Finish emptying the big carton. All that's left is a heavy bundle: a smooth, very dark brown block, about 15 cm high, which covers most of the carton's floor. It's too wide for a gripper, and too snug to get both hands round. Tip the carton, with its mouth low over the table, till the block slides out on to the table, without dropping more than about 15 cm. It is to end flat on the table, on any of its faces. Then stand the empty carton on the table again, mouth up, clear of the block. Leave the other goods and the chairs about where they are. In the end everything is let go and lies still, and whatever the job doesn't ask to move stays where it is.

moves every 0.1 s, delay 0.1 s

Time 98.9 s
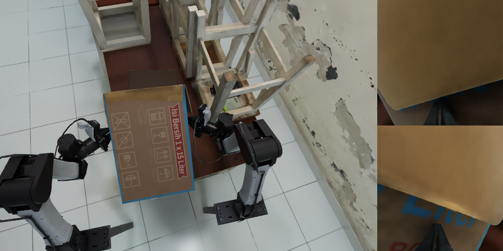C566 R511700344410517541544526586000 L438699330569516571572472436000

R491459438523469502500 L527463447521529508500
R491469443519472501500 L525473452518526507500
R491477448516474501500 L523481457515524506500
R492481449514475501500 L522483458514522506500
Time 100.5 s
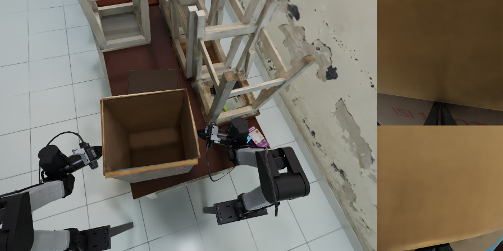C566 R515685323402511518513466593000 L442686308583513553548529417000

R494493467504485501500 L515488474509514501500
R493495470501487502500 L515489477507513500500
R493496472498488502500 L514489478505512499500
R493494473498488503500 L514488479504512498500
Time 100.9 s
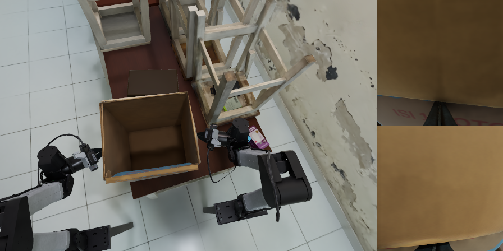C566 R515685321402512517511461591000 L442686307584514552545535418000

R493494473498488503500 L514487479504512498500
R493494473498488503500 L514487479504512498500
R493494474498488503500 L514487479503511497500
R493493474498488503500 L514487480504511497500
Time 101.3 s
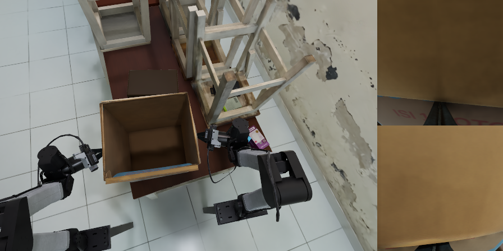C566 R515685321402512517511461591000 L442686306584514552545535418000

R493493474498488503500 L514487480504511497500
R493493474498488503500 L514486481504511497500
R493493474498488503500 L514486481504511497500
R493493474498488503500 L514486482504511497500
R493493474498488503500 L514486482504511497500
R493493474498488503500 L514486482504511497500
R493493474497488503500 L514486482504511497500
R493493474497488503500 L514486482504511497500
R500500500500500500500 L500500500500500500500
hold
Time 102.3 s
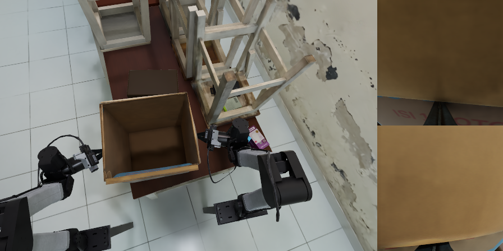C566 R515685321402512517511460591000 L442687306584514552545535418000

hold
R499498497 L502498498
R498498496 L502497497
R498497496 L503497496
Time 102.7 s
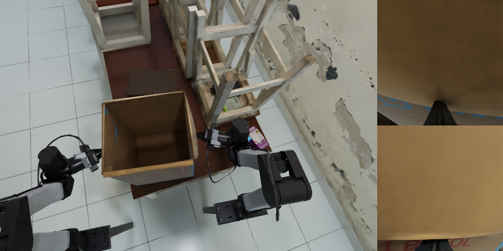C566 R515686322403513518512460591000 L442687307583515554546534418000

R498497495 L503497496
R498498496 L503497497
R498498496 L503497497
R498501496 L502498497
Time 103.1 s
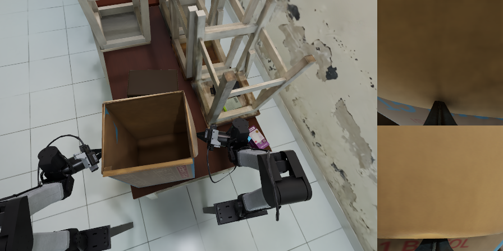C566 R515686322403513518512460591000 L442687307583515553546534418000

R498504496 L502499497
R499509496 L501501498
R499514496 L501503498
R500517495 L499504498
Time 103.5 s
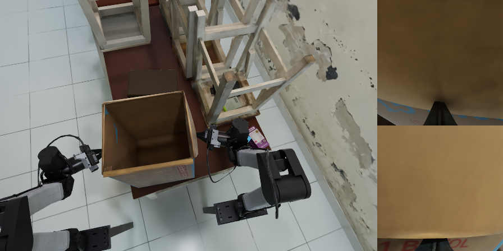C566 R515687323402512518512459591000 L442687306584514553546535418000

R502519494499499499500 L498506498500500501500
R504520493 L495507497499499501500
R507521493499501499500 L491508497499497501500
R513521495499503499500 L486508496498495501500
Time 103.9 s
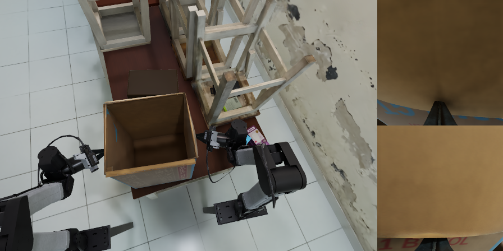C566 R516691322402513518511459591000 L442687306585514552544536418000

R519519496499506499500 L482509496497493501500
R528514499499510499500 L472510495497488501500
R535511501499514499500 L467509493496485501500
R527507501499511499500 L473507494496487501500
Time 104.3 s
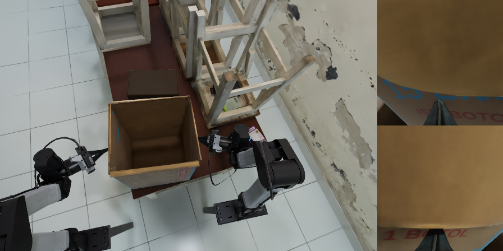C566 R522695321404513524517460590000 L437688305581514557549536421000

R525505500499511499540 L476506495497488501540
R523502499500510499540 L478508495496489501540
R525501498500511499540 L476510494495488501540
R523500500500511499540 L478509495495489501540
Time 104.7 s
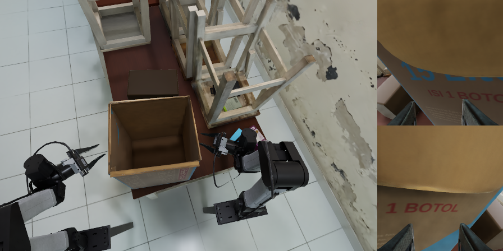C566 R529696321406513533525460588047 L430687304576514564556537426048

R515500499499507499540 L485509496495492500540
R513501498499506499532 L488511496495493500531
R513502497498507499516 L488511496494493500515
R514504496496508499506 L487511495494492500506
